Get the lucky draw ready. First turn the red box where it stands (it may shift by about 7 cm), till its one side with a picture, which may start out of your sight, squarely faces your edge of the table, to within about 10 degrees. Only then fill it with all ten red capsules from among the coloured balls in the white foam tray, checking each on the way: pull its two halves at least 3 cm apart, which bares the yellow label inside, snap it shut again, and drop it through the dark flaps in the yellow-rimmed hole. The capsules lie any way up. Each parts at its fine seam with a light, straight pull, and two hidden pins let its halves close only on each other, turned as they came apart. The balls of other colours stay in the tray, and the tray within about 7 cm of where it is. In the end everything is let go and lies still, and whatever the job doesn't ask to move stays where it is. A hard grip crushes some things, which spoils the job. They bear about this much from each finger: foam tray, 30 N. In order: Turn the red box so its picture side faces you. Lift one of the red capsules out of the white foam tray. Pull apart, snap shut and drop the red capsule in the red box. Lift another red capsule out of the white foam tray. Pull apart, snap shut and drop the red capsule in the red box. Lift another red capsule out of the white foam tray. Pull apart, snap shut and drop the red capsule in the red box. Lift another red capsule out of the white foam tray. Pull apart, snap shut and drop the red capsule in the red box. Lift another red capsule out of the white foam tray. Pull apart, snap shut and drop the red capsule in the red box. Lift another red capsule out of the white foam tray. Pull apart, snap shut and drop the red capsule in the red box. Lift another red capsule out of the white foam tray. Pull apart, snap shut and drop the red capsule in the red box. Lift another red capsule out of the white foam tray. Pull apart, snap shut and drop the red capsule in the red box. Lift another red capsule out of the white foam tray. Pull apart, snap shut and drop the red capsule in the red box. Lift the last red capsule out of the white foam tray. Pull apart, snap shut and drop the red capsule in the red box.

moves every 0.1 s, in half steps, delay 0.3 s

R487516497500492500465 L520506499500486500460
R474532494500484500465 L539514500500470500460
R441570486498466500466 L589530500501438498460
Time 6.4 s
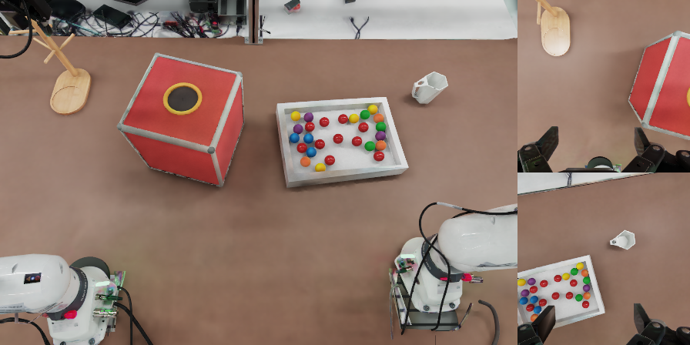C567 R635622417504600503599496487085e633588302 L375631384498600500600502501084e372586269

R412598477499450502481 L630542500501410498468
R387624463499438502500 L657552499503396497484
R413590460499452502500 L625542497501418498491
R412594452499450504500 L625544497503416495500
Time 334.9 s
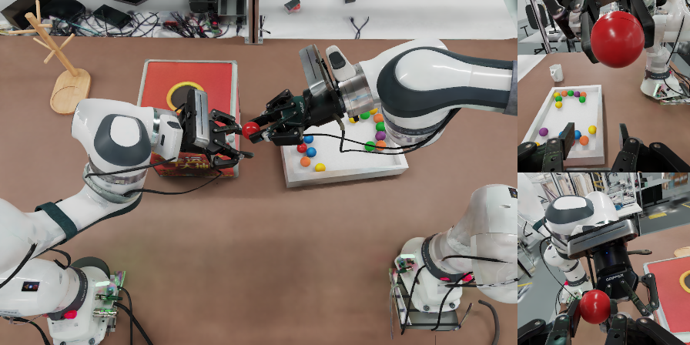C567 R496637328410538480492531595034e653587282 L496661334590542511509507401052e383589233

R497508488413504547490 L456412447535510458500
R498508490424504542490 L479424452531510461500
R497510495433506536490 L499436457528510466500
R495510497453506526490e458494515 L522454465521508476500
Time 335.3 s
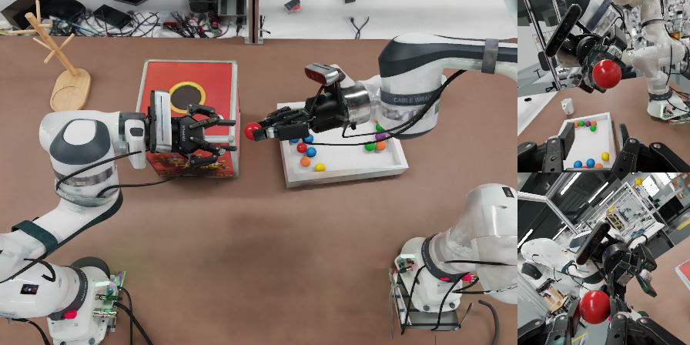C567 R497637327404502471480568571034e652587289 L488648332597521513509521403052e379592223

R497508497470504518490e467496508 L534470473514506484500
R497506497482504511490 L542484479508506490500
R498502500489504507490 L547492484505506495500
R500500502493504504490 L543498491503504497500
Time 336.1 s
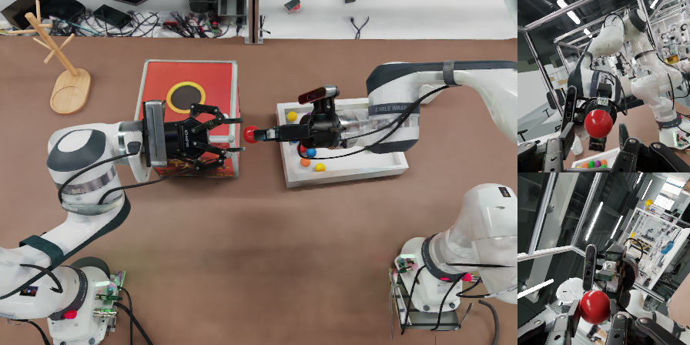C567 R496638326406474477467584543034e645586292 L494638327599500511510533406052e378593221

R501504498 L506504500
L506504499
L506502499
L506502499
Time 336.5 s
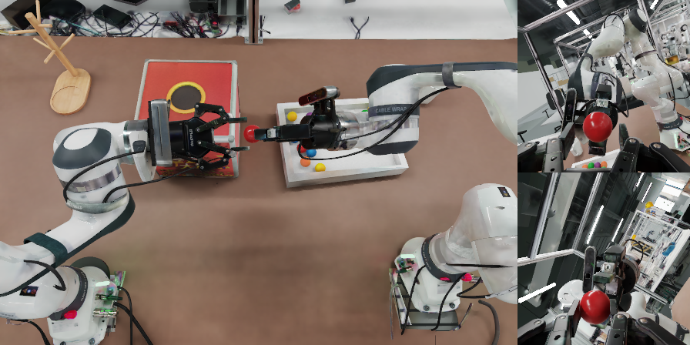C567 R497638327406473478466585540034e645586293 L496638327599500511510533406052e378592223

L503500497
hold
hold
hold
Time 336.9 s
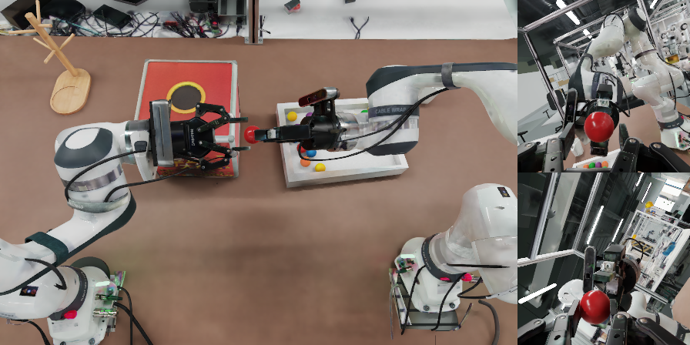C567 R497638326406472478466585540034e645586293 L497638327599500511510534407052e378592224

hold
L496498501
L496498501
L496498501
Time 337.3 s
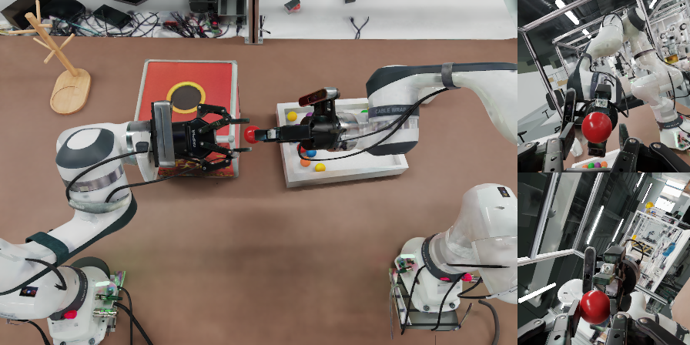C567 R497638326406472479466585541034e645586293 L497638327599500510509534407052e378592224

hold
hold
hold
hold
hold
L500502498
L500502498
hold
hold
hold
hold
L502502500
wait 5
L504500501
L504500501
L504500501
L504500501
L504500501
L504500501
L504500501
L503498503
L503498503
L501498504
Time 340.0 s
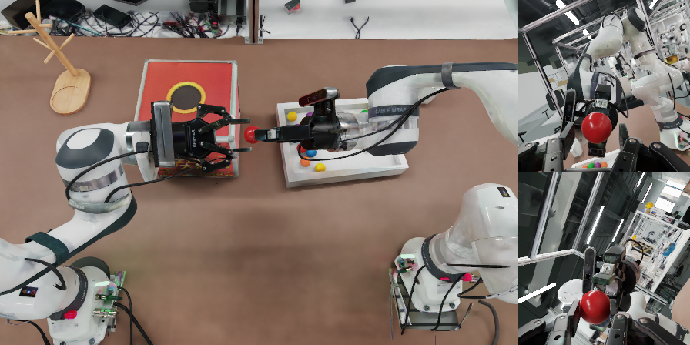C567 R497638326406472479466585541034e645586293 L497638327599500510510534407052e378591224

hold
hold
hold
L500500502500500500460
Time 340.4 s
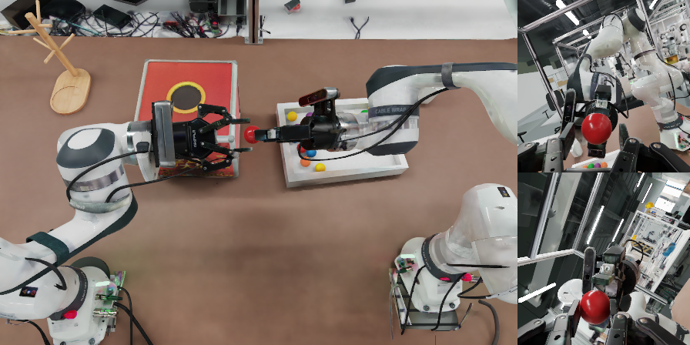C567 R497638326406472479466585541034e645586293 L498638327599500510510534407052e378591224

L500500500500500500460
L500500500500500500460
L498500500500500500466
L498500500500500500466
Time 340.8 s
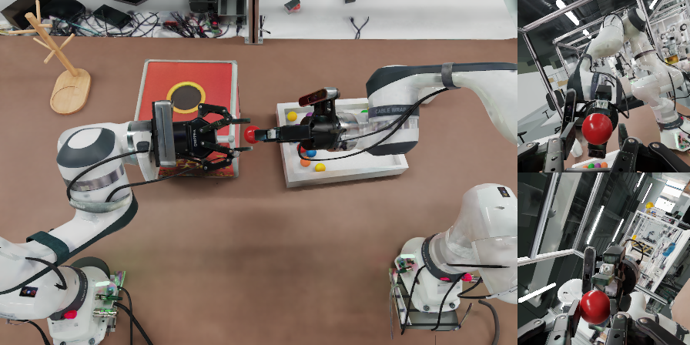C567 R497638326406472479466585541034e645586293 L498638327599500510510534407042e378591225

L498500500500500500466
R500500500500500500519
R500500500500500500519
R500500500500500500519
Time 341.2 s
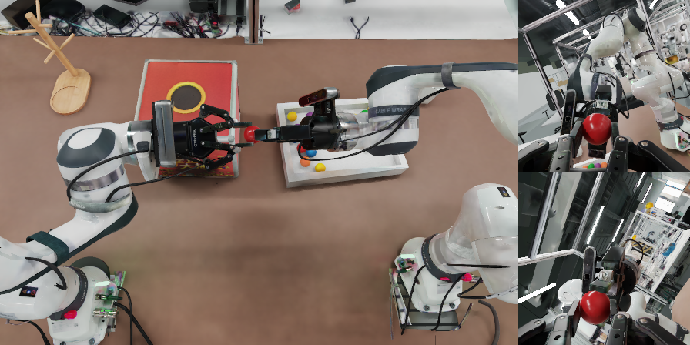C567 R497638326406472479466585541034e645586293 L498638327599500510510534406034e378591225

R500500500500500500513
hold
hold
hold
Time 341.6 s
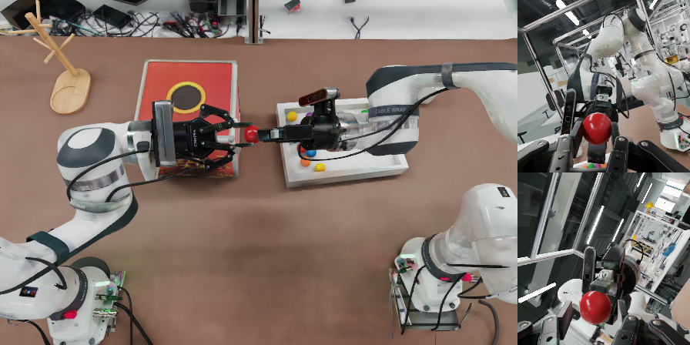C567 R497638326406472479466585541052e645586293 L498638327599500510510534406034e378591225

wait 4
R509502502500500498500
R517504504499502494500
R535506508495506481500
R552506509490510469500
R549494500485514458500
R543484491482514455500
R523482486487510464500
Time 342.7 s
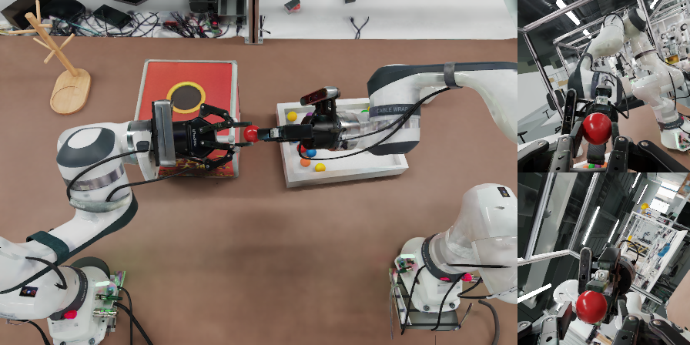C567 R497639328405477481471586541053e647587293 L498638327599500510510534407034e378591225

R501488487490506476500
R487500497494504485500
R479512505496502491500
R482516509498502492500
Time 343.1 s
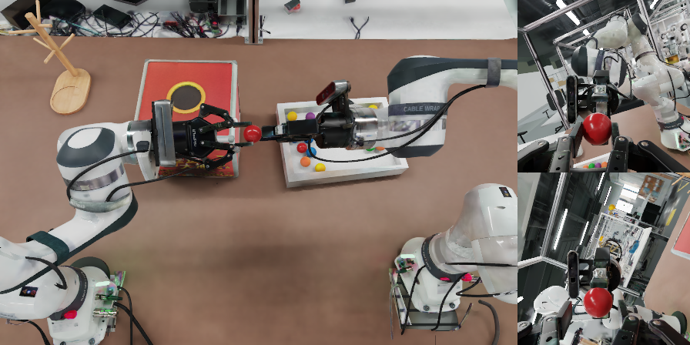C567 R501637327401495489491593536053e660590289 L498638327599500511510534407034e378591225

R483518513496502493500
R485518512496502493500
R485516512496502493500
R485516512498502492500
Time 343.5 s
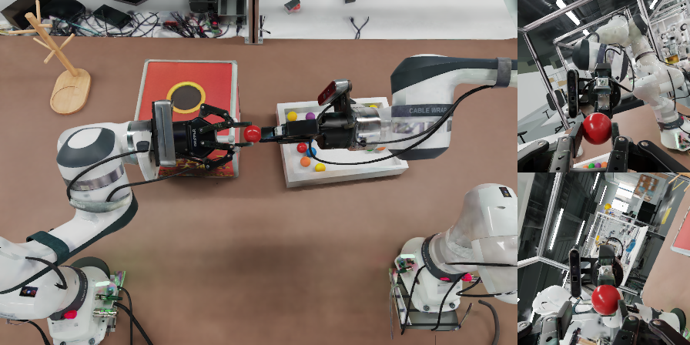C567 R500636325401497490493593535053e662590289 L498638327599500510510534407034e378591225

R485516512498502492500
R486514512499502494500
R490512509
R494508508
R500502506
R503496503
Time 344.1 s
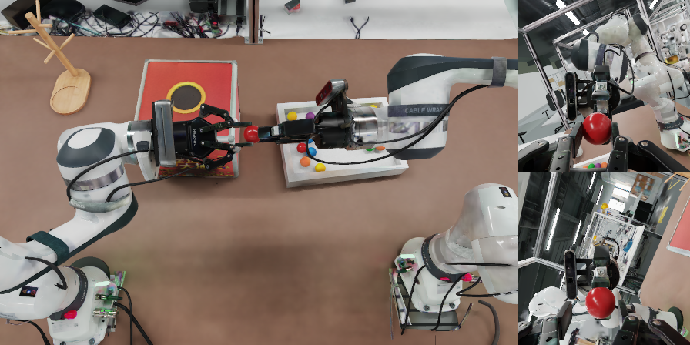C567 R499637326401499490496594534053e660589289 L498638327599500510510534407034e378591225

R506494500
R506494499
R505494497
R505494497
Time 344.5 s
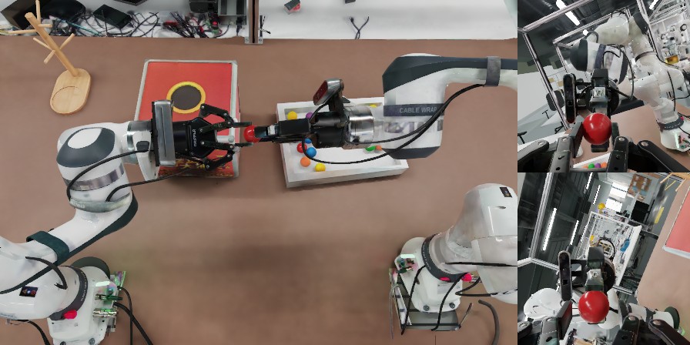C567 R498638327400501491497594534053e657588288 L498638327599500510510534406034e378591225

R505494495
R505494497
R505496497
R505496497
R505496497500500502460
R505496497500500502460
R505496497500498502460
R505498495500498500464
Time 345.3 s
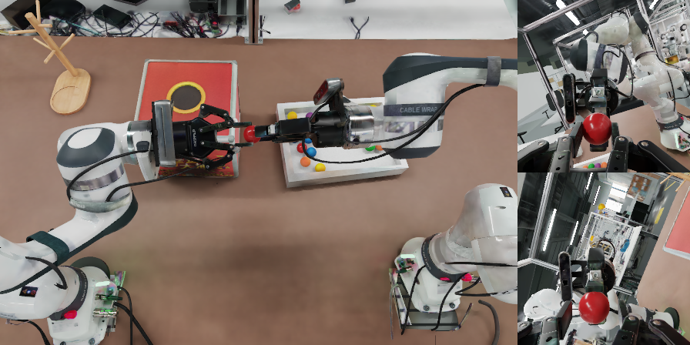C567 R498638327400501491497594534053e657588288 L498638327599500510510534406034e378591225

R505500497500498500467
R505500497500498500466
R505500497500498500466
R505500497
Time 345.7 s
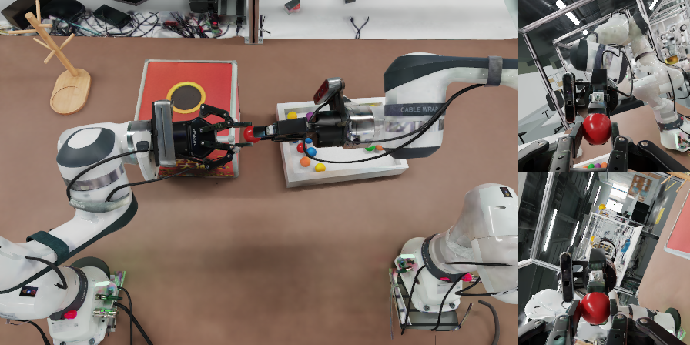C567 R498638327400500491497594534034e658589288 L498638327599500510510534406034e378591225

R503500497
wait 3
R509500504500504498490 L491502504500496502490
R517500508499508496490 L483502506499492504490
R521502511500512494490 L478504510500490506490
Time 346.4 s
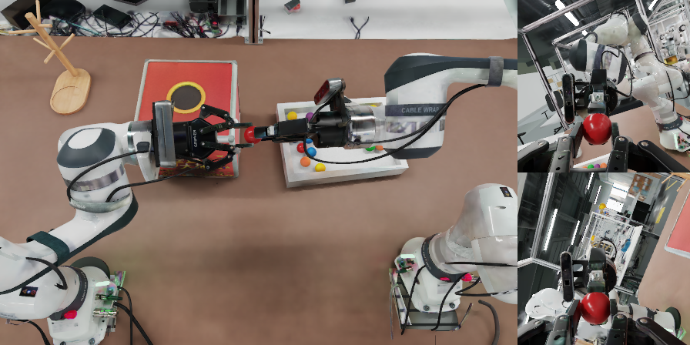C567 R498638327400500490497594534034e658589288 L498638327600500510509534406034e378591224

R526504514500514492490 L470508512498486509490
R526504514500514492490 L469506508498486509490
R521506511500514492490 L472500503498488507490
R516510513498514492490 L477498500499490504490
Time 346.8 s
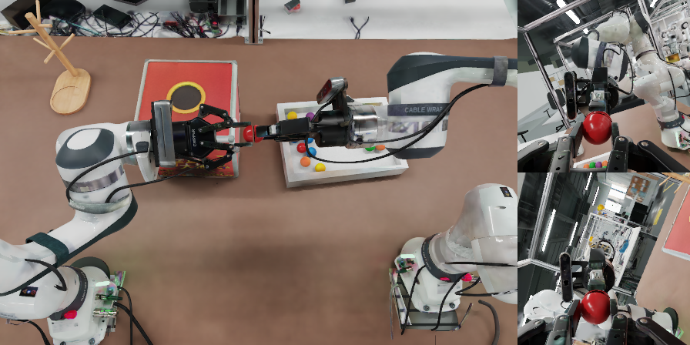C567 R500638328400502492499594535034e660589288 L497638328599501512511535407034e378592223

R511512512499512494490 L481498499499492504490
R509514512499510494490 L483500498
R507514513500510494490 L485500498
R507514513501508496490 L487500497
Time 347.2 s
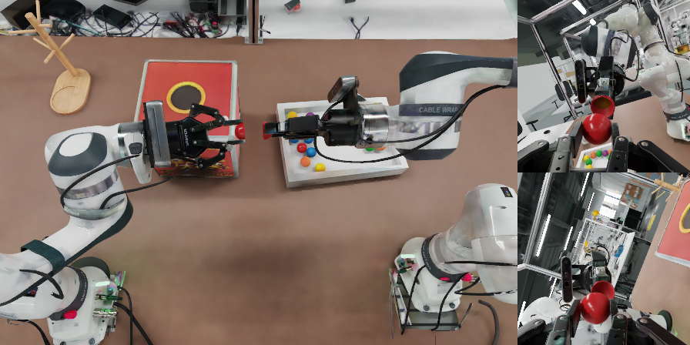C567 R504637329400504497502594535034e665591287 L493639330598505518515535408034e378594219

R507512511501508496490 L485500500
R504510507501508496490 L489496499
R500510506501506496490 L493494498
R497508505501506498490 L499494494
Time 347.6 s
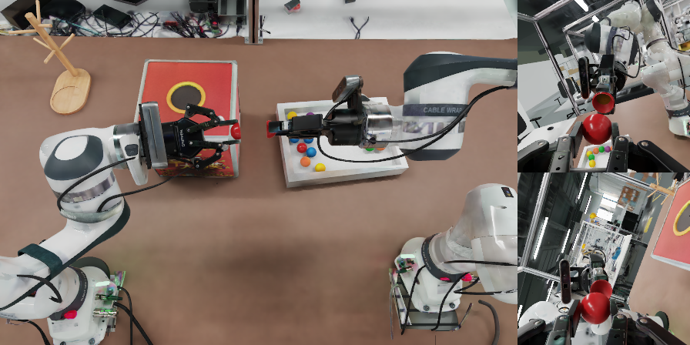C567 R506638330400505499504594534034e666592286 L490640330598506520517535408034e377595217

R495508505501506498490 L500494492
R495510505501506498490 L500494492
R495510505 L500494492
R495508503 L500494492
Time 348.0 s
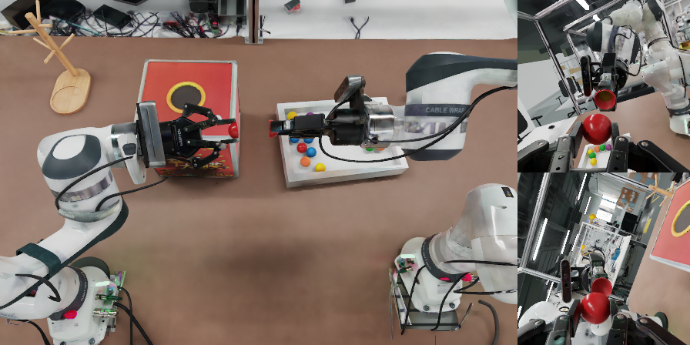C567 R507638331400505499504594534034e667592286 L489640331598506521517535408034e377595217

R495508505 L500494492
R493506506 L502496491
R493506504 L502498493
R493506504 L503502495
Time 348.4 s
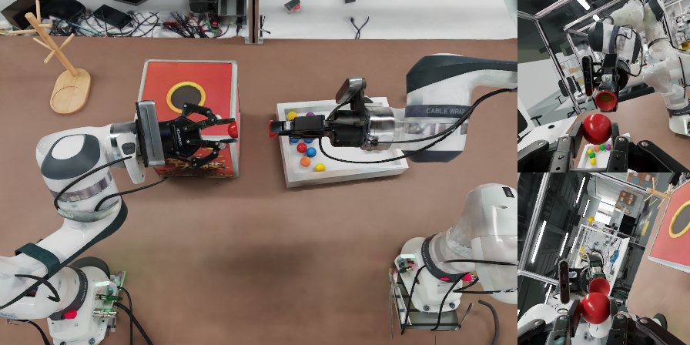C567 R507638331400505501506594534034e667592285 L489640331598506521517535408034e377595216

R493506504
R495504503
R495500503
R495498503
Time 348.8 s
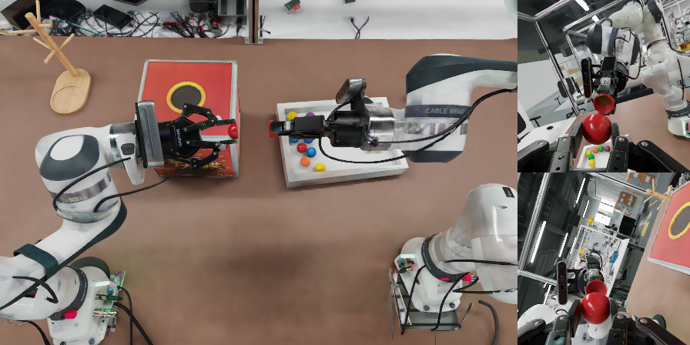C567 R507639331400506502506594535034e667592285 L489639330598506520517535408034e376595216

R497494503
R497494503
R497494503
R498496500
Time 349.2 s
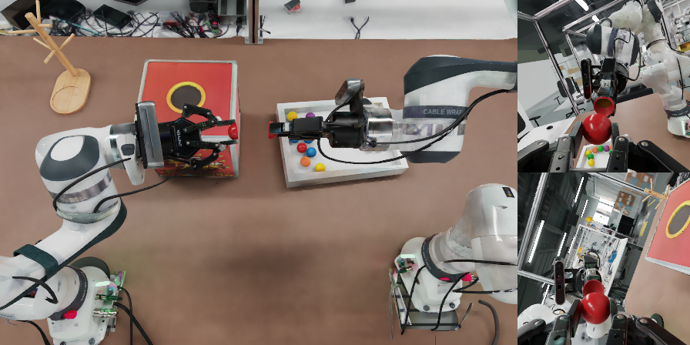C567 R507640331400507502507594535034e666591285 L489640330598506520517534408034e376595216

hold
hold
R489496488499492504490 L513496493501506496490
R476490477498484509490 L527492485500514492490
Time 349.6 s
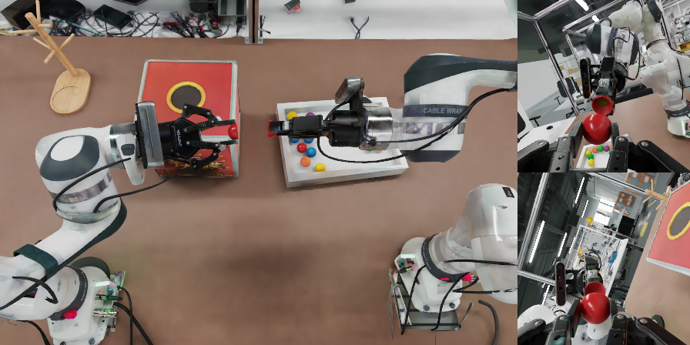C567 R506639332400506502507593535034e666591285 L489640330598506520517534408034e376595216

R466492473499480511490 L539490482501518489490
R463496474498480509490 L545494489501518489490
R466502482497484503490 L542500502500512492490
R473504484498488500490 L536500511500506494490
R482504488498492499490 L531500517
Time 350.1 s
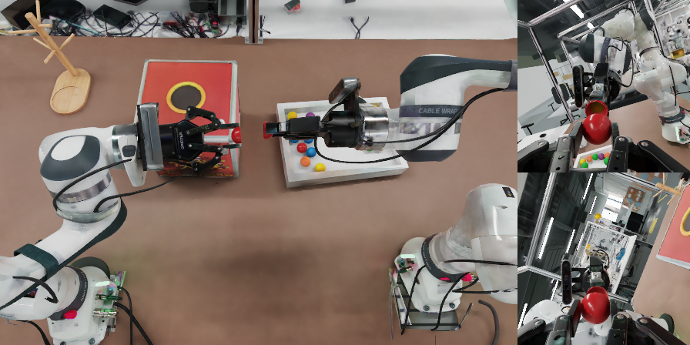C567 R503637329400501497500594535034e664590285 L492638326599503514512534407034e376595217

R489502490498492499490 L527500516
R496500491498494499490 L522500513
R498498490498494499490 L519500512
R499500490498494499490 L517500510
